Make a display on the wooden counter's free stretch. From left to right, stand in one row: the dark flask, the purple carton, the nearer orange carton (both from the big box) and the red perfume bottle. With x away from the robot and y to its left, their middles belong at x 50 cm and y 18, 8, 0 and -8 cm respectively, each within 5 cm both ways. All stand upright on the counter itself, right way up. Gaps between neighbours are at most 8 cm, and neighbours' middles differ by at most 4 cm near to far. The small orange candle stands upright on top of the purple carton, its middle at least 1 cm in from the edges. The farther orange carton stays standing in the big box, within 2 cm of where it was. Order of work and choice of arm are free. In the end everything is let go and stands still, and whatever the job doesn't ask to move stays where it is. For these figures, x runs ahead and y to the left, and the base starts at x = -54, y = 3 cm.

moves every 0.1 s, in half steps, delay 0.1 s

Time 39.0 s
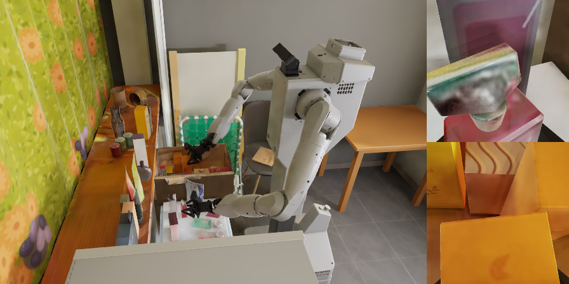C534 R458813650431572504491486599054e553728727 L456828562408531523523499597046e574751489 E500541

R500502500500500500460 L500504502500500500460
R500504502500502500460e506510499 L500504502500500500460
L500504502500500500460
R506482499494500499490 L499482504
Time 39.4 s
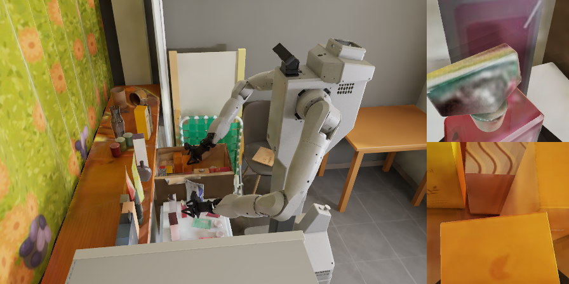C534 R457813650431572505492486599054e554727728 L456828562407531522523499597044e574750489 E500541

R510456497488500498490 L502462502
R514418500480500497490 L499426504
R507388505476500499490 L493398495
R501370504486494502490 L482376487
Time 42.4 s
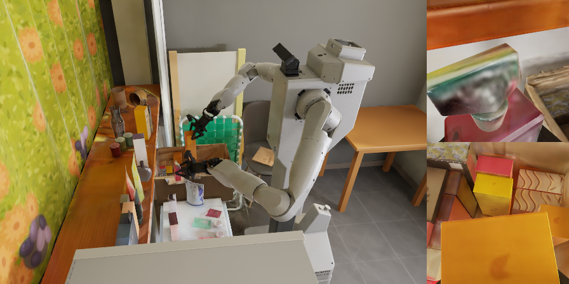C534 R465763645437575481471500596054e561705744 L450766572407531521522499598044e569738477 E500541

L486458544
L488458541
L481448536504500503490
L479450533e477516537
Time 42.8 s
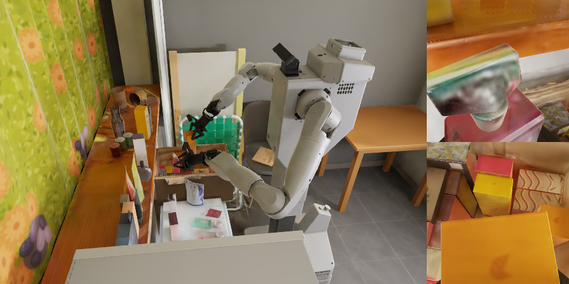C534 R465763645437575481471500596054e561705744 L448758579407532521521498598044e565739482 E500541

L476446539e476520545
L487460539
L488472543500500498490
L478468539
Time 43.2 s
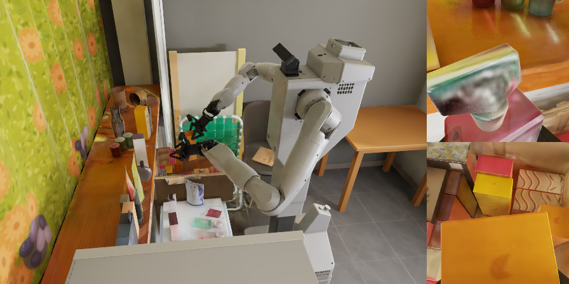C534 R465763645437575481471500596054e561705744 L443748585407531520520497598044e560741489 E500541

L468450544500496498490e466514558
L475454537e477520551
L476464543
L471484550
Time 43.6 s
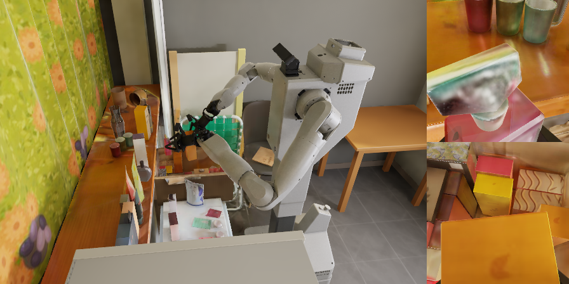C534 R465763645437575481471500596054e561705744 L438737591406530517517497598044e554742498 E500541

L459480549501500496490
L468468538e478514558
L462472539e481516564
L452496542
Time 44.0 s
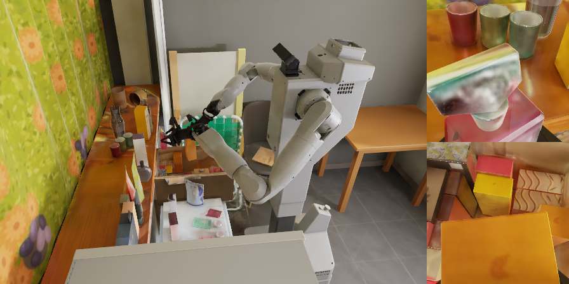C534 R465763645437575481471500596054e561705744 L430732598406530517517496599044e548742507 E500541

L446518553
L462506541
L457494536e478500554
L445502535e477500561
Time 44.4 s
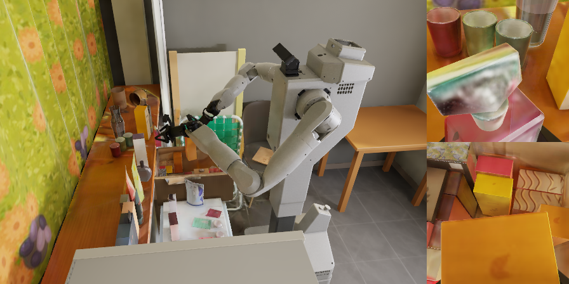C534 R465763645437575481471500596054e561705744 L421732606407531518518496598044e542742519 E500541

L445518535
L456526540
L457520532
L465524519
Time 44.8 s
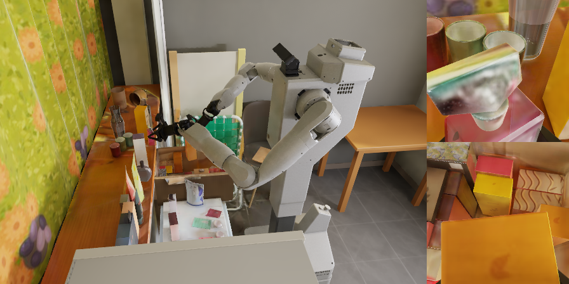C534 R465763645437575481471500596054e561705744 L411736611407532517517496598044e539741527 E500541

L479534509
L492536503e508514515
L498536502e511516512
L503524505500500500534
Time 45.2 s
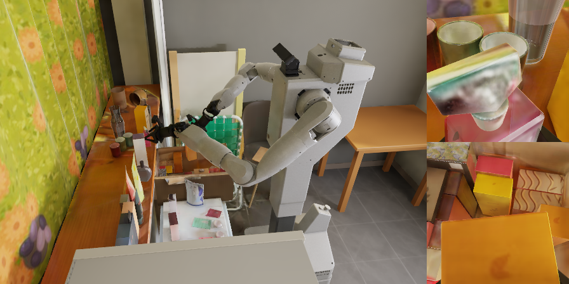C534 R465763645437575481471500596054e561705744 L406740612407531517517496599044e537740531 E500541

Re498492502 L505518507500502498534
Re498492502 L503514505498502498531
R496496501 L505514505498502498511
R496496501 L504512503
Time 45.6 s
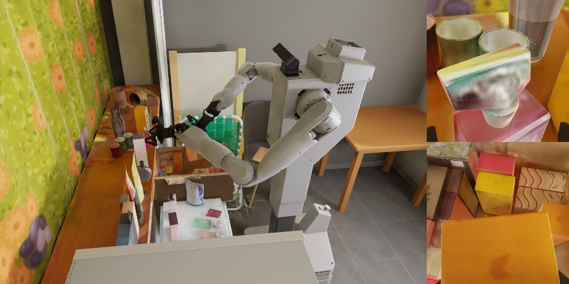C534 R465764645437575480471501596054e560705743 L406741612406530517517496599076e538741532 E500541

L504514503
R502506500 L504512503
R502504500 L502510500
L500506500
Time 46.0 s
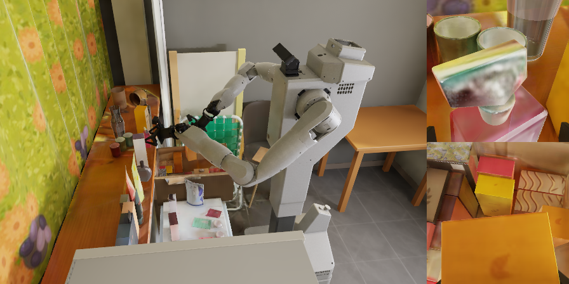C534 R465763644436575480471500596054e560704743 L407741613406531517517496598076e538741532 E500541

L500506498
L514502500
L527498498
R497494494 L545494498
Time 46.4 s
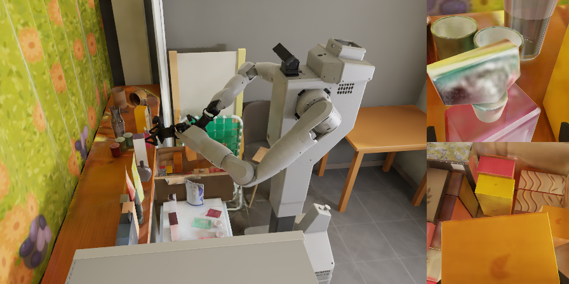C534 R465763644437575480471500596054e560704743 L408740614406530518518496598076e539741531 E500541

R492486487 L554500489
R485474478 L565502485
R482468471 L571502482e551546479
R484472472498498502490 L559502484e548544490
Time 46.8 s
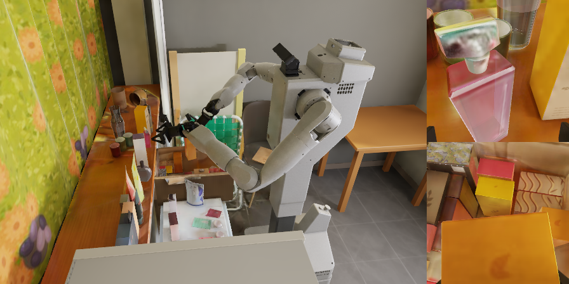C534 R464760643437575481471500596054e558705742 L419739613407530519519497598076e544746527 E500541

R481472473 L549522468501498494500
R480468471 L546540456500498488500
R477460464500498502490 L540540433498494488500
R482468471 L523530447499496494500e541530483
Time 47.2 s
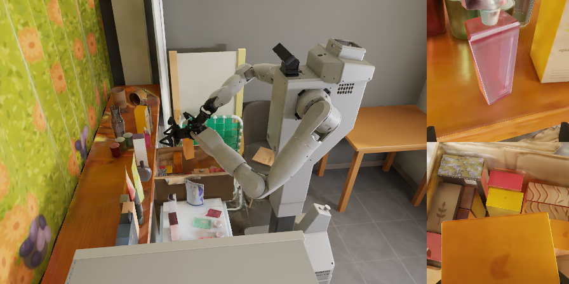C534 R461755638437575480471500596053e554706740 L429742608408534518518496598076e552752524 E500541

R481470473 L521534452499498490500e541530494
R480468471 L527542451500496484500
R475458464 L533550450499496478500
R478462467498498502490 L522536455498496486500
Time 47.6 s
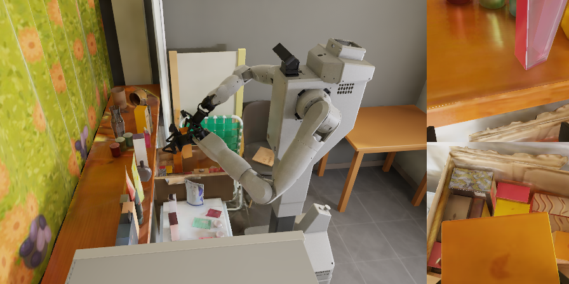C534 R458749633437575480470500595053e549707736 L434748598411543516516495599076e559757520 E500541

R480464469 L516534446498496488500
R480464467500498500490e463488479 L518540440498496486500
R475454462e455482476 L523546433498496484500e538516473
R474454468 L517538448497496490500e529512480
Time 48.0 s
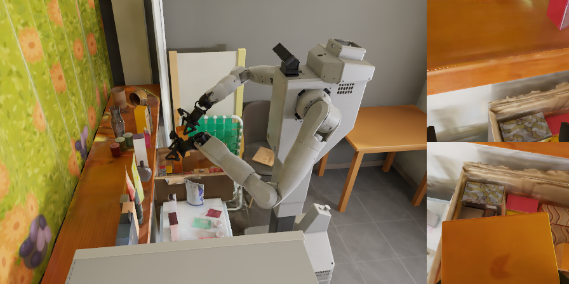C534 R455743627438576479469501595053e543707732 L438754589416552514513495599076e564758515 E500541

R472450466499498506490 L519540452499498490500
R477460464 L523544451500498486500
R477460459e455476472 L523546435498496484500
R481464465e462466481 L516536446498496488500
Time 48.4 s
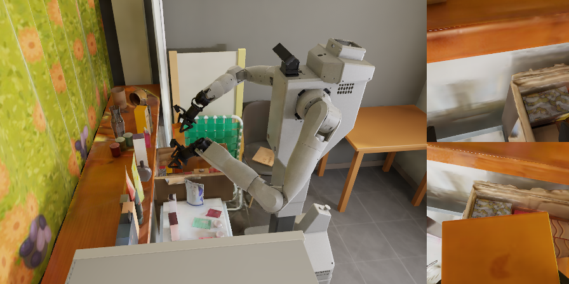C534 R451735621438575479468500595053e536704728 L442762579420559513512494599076e569760511 E500541

R472450468497498504490e460460480 L517538448497498490500
R466442465 L522540446498498488500e518492456
R463440463 L523546435498496484500e519488448
R478462467e463450479 L516534442495496489500
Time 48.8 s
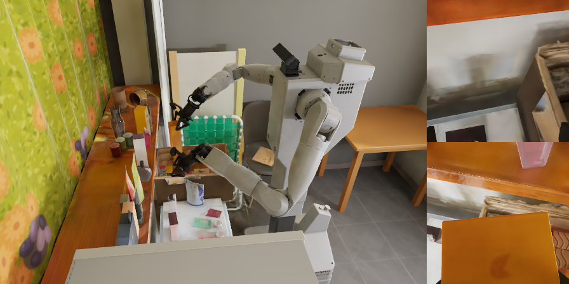C534 R446727616437574478468501595053e529698724 L446769570426566512510493599076e573759505 E500541

R477460464e463450475 L514532445497496490496
R467448463500498502490 L518538442498496486500
R457438458 L525548437498496484500e515480448
R473458464 L518540446497496490500e508474445
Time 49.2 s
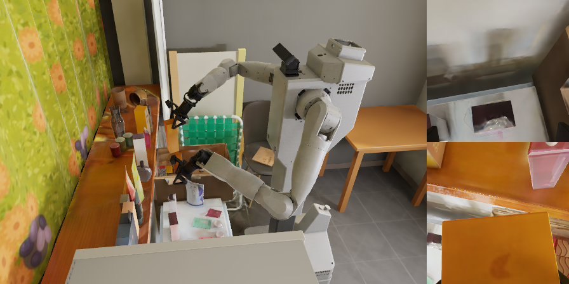C534 R440719608437575477467501594053e522689718 L450776560433573511508493599073e576757497 E500541

R472468466 L515536437495496489500
R467472463e468458465 L510528431495494489500
R455466461500498500490e465452459 L517536434498496486500
R463458465 L517532452497498490500e501468450
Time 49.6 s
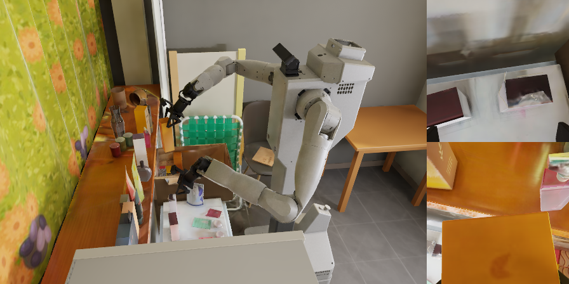C534 R436717604439576478466500594053e517685713 L453782551438578508506494600073e578754490 E500541

R456460466 L520540444498496488500e502460442
R452482469 L518536432496496487500
R444492468e472470456 L507528418496494487500
R459492472e477464464 L508524443497496490500e500466460
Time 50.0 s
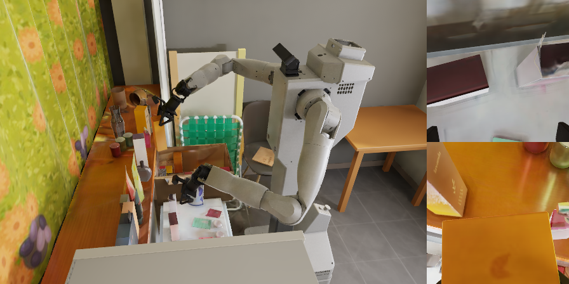C534 R426712597438575477466501594053e511679705 L458791539447584505503496600073e580748481 E500541

R459484474 L517532450499496490500e498462455
R451486475 L517532440498496488500
R444504482 L513530423496496487500
R462510487 L510526441497496490500e497466467
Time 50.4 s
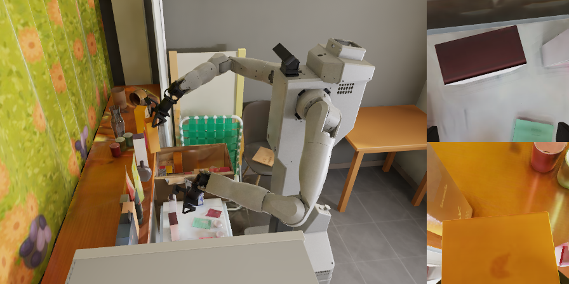C534 R417710594437574477466501594053e508676699 L462798530455589504502496600073e581742474 E500541

R476516484 L513530447497496490500e495462465
R478520487 L513530439498496488500
R474522486 L510530429496496487500
R479518493 L510526443497496490500
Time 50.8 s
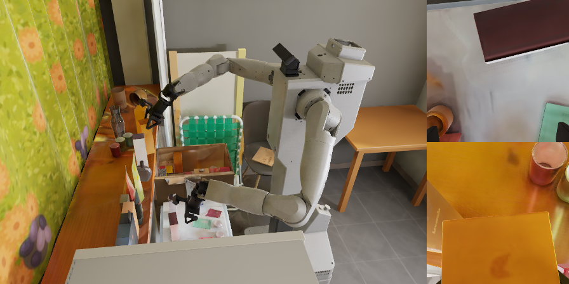C534 R413712591438574476465501594053e506676695 L466805522462592503500496600073e581737470 E500541

R489522494 L513532449498496486495e487466476
R493524495 L517542448499496482495e479462477
R495528493 L513538439497496481500
R494524497 L499518435495494489500
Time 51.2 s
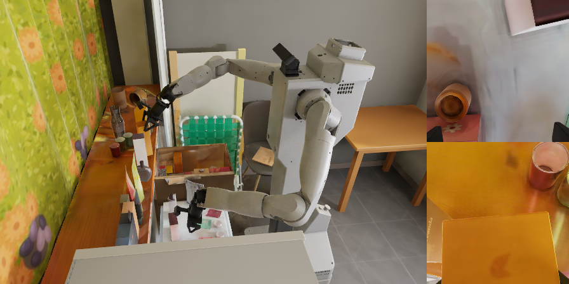C534 R410715591438575476465501594053e505677693 L471814514474597503499496600068e579733467 E500541

R496518497 L494518459497496493500
R499512496 L499530478499498494500e477478495
R499510496 L500534488e473476494
R499510496 L492522487500498498500
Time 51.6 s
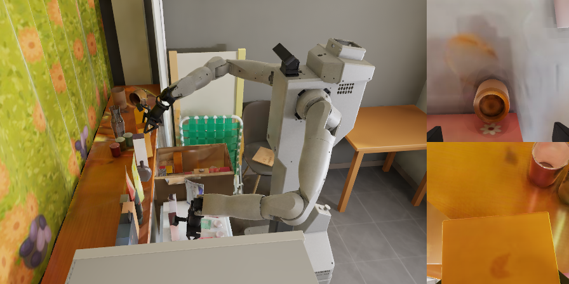C534 R410717591438575477465501594053e505678693 L472820506480598500497499600068e577731466 E500541

R498510498 L480506481
R498510498 L484504486498498500500
R498508498 L497512495e478482499
R498508498 L498514502500500498500e476478497
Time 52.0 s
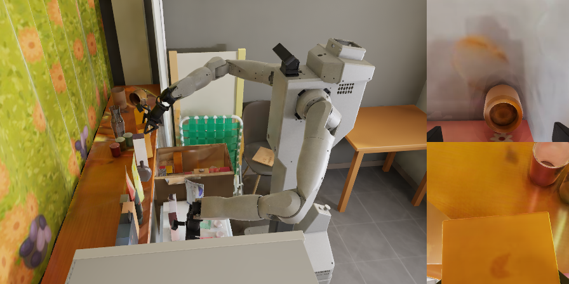C534 R410718591438575476465501594053e505679693 L471823503481598499496500600068e575729466 E500541

R498508498 L491508495
R498508498 L480498487500496502500
R498508498 L485498492
R500506498500500500535 L494502501e486488498
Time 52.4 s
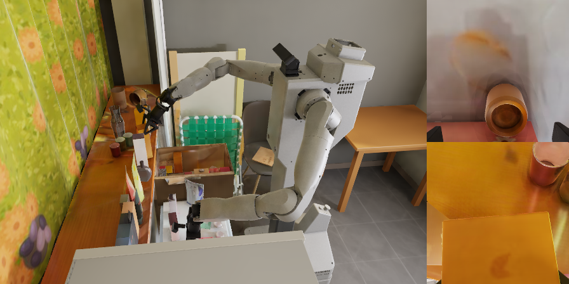C534 R410719591438575476465501594053e505679693 L471825502483599499495500600068e572726466 E500541

R500502498500500500535 L495500503e486486498
R500502500500500500530 L492494501
R502504500502500500510 L486490498
R502504500 L490494499
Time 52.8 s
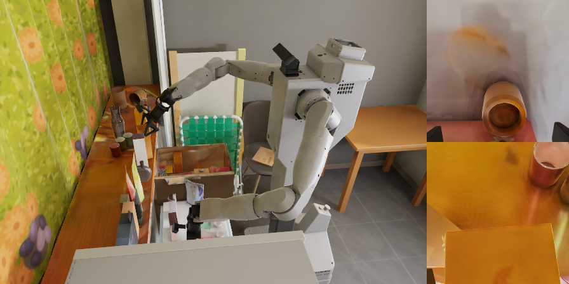C534 R409719591437574476466501594085e505679693 L472826503484599500495499600068e571725466 E500541

R502504498
hold
hold
hold
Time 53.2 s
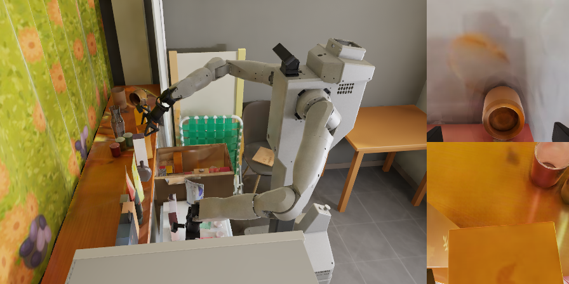C534 R410719590437574476465501594086e505679692 L471825503483599500495499600068e570725466 E500541

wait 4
L504512503500500484500
L507522505500500470500
L502522512501500464500
L497520522503502466500e395444542
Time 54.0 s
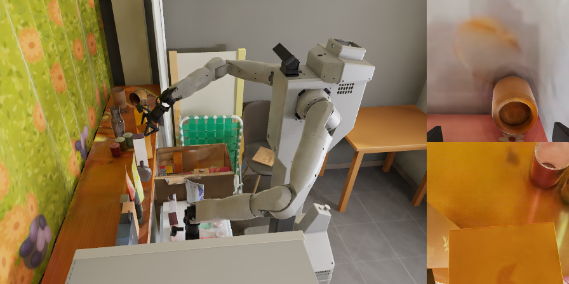C534 R410718590437574476465501594086e505679692 L473828501497600500494500600068e566725469 E500541

L490522515503502480500e421458533
L481526503501502492500e449484531
L477526495498500500495
L491532505500500500495
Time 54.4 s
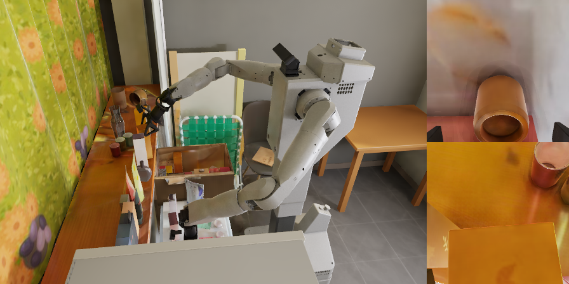C534 R410718590437574476465501594086e505679692 L471834503508600500495500600066e555721475 E500541

L507536507500500498482
L511534508500500498485e506528515
L507520505500500500460e509522509
L505510505500500498460
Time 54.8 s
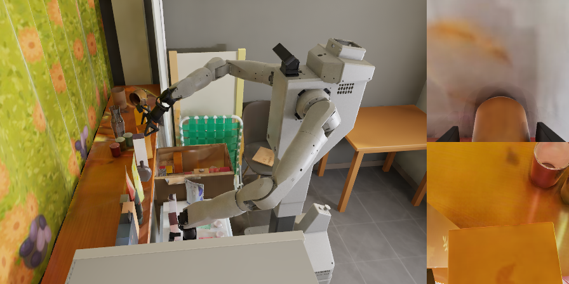C534 R410718590437574476465501594086e505679692 L472839504508600501495500600042e554724478 E500541

L508508503500502498464
L504504503500502498465
L504504503500500500465
R511500506 L504484503500500502490
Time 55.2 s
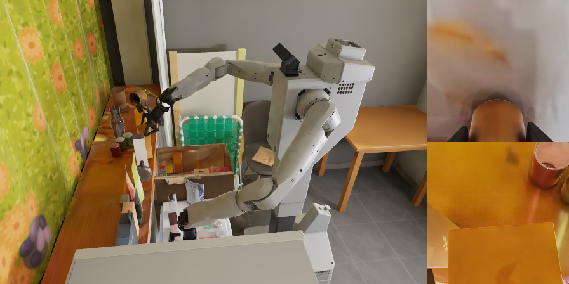C534 R410718590437574476465501594086e505679693 L472839504508600501495500600036e554724478 E500541

R523498509 L502464500501500506490
R535496513 L500440500503500510490
R535494523 L494422487498498514490e540474447
R529494522 L492424485498498514490e537476453
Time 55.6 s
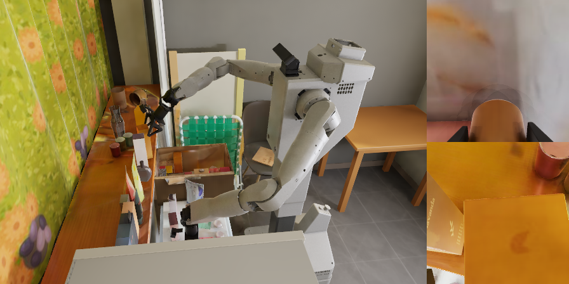C534 R416718591438575477465500594086e506679696 L473830505504600500496500600036e558721472 E500541

R537490521 L497432492500498514490
R549488523 L507436493500500512490
R555488524 L505430497500500512490
R544482543495496503500 L495422491500498514490
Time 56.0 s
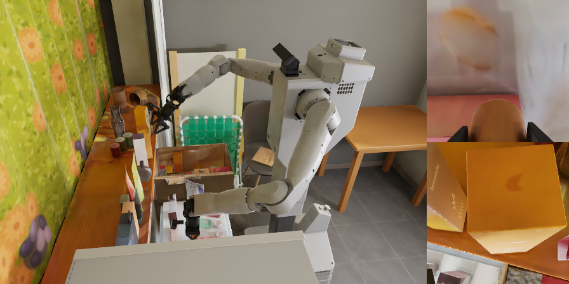C534 R424717594438575476464500593086e510678702 L474819506496600500496500600036e564716465 E500541

R541474554495492507500 L489418492500498514490
R535472566495494509500 L493426493500498514490
R521480551497498506500 L497452493499498510490
R515484538497494506500 L499462494499500506490
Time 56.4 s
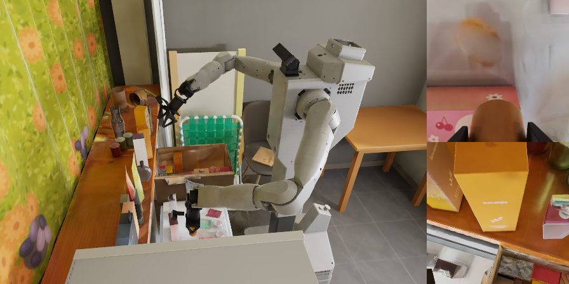C534 R431712603436571473461500592086e517678714 L473805505487599500496500600036e568710459 E500541

R512484530497492508500 L498464498501500506490
R514484532495492507500 L496462497501500508490
R507486535497496506500 L497466495499498506490
R504490531497498504500 L497474492499498504490e504478488
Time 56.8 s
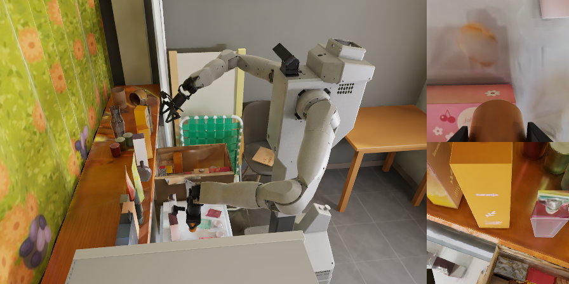C534 R434709608434567467456501590086e522677721 L473799505484599500496500600036e571708457 E500541

R503492523499496504500 L496478497e501480490
R506492515 L494476497499500506490
R506494513498496502500 L494478497
R506492515 L496482497
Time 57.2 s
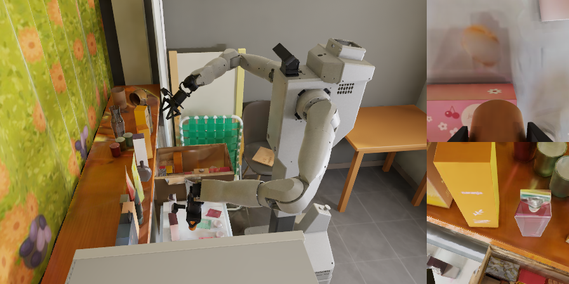C534 R434707613433566466455500589086e526677725 L473795505482598500496500600036e571705455 E500541

R504494517497498504500 L497482495499498504490
R502496516 L497486495
R501500508 L497492495
R502502502 L497496495
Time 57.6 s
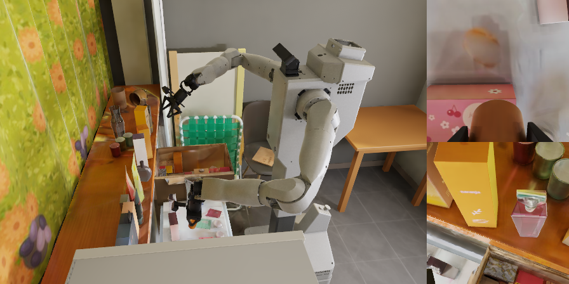C534 R435706615432564464454500589086e528677727 L473793505480598499496500600036e572704454 E500541

L496496497
L498496498
L496496497
L496498497
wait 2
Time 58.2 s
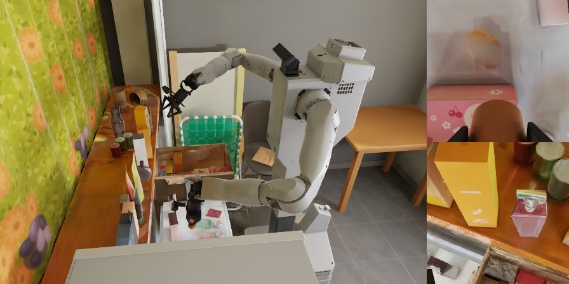C534 R435706615432564464454501589086e528677727 L472793505480598499495500600036e572704454 E500541

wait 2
L493484505501510504490
L486468514501518508490
L477448519500526514490
L472440524501530518490
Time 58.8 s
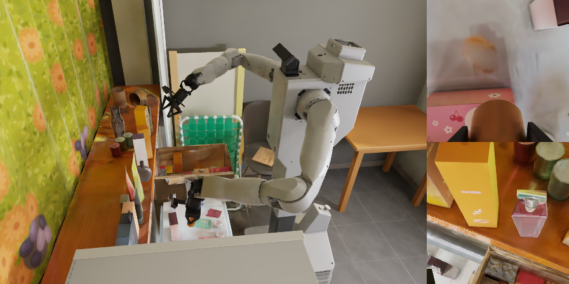C534 R435706615432564464453501589086e528677727 L470789506476597501503500600036e573702454 E500541

L474438525501534518490
L475438523502534516490
L475438523504534517490
L472434524505534519490
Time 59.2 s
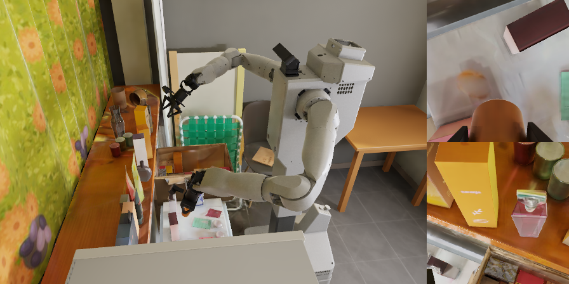C534 R435706615432564464453501589086e528677727 L465776512465593510527499596036e574698452 E500541

L472432524506534517490
L471432522506532515490
L466426526504532513490
L465422531505532511490
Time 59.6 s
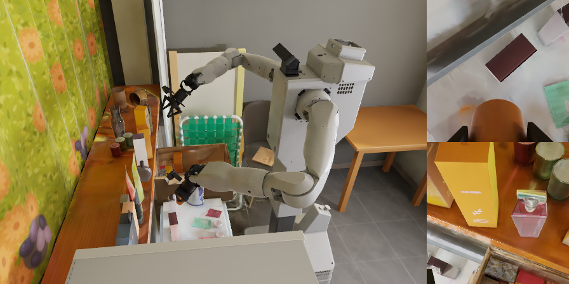C534 R435706615432564464453501589086e528677727 L460762518459588525550499587036e573693451 E500541

L459412535501530506490
L454404540499530504490
L453400548500530502490
L453398548500528502490
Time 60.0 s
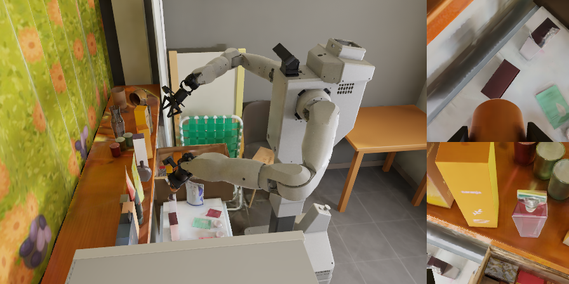C534 R435706615432564464453501588086e528677727 L453746523463586535567499574036e568685452 E500541

L453402544498528502490
L454404542498528502490
L453402544498528502490e440460540
L453400548498528502490e439464544
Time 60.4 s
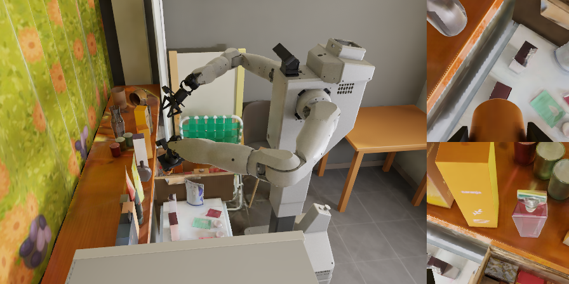C534 R435706615432564464453501588086e528677727 L444724532471586542582499558036e556674459 E500541

L453404550498528502490
L454414552496530499490
L448416555492526499490
L441416560488522496490e419458586
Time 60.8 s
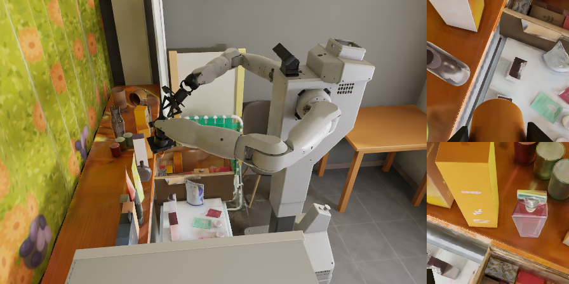C534 R435706615432564464453501588086e528677727 L437709538480587546590498543036e546667467 E500541

L444436565484510496490e423472590
L446458567483500494490
L459480559485496492490
L455492558483492492490
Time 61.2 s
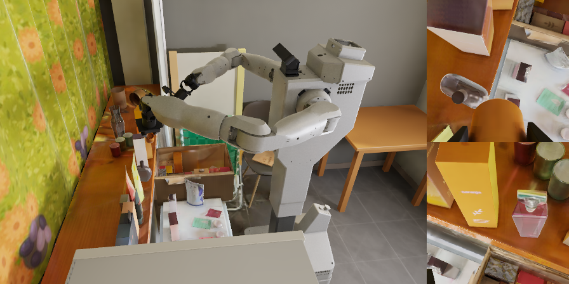C534 R435706615432564464453501588086e528677727 L426697550486592537592499539036e532659485 E500541

L453496560483486492490e444496595
L452498556481486493490e448502598
L472506553491494495490
L482518544493496493490
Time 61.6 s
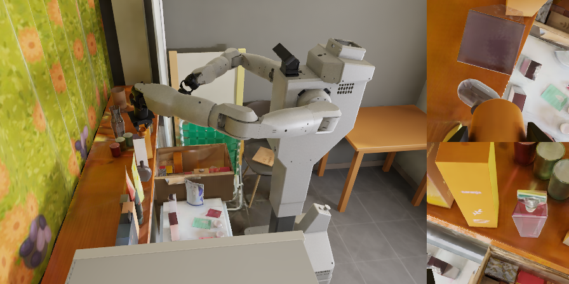C534 R435706615432564464453501588086e528677727 L417694558486596525589501546036e523656500 E500541

L480518529491492493490
L475512521489490494490
L480508526493494495490
L488502531494496497490e484512546
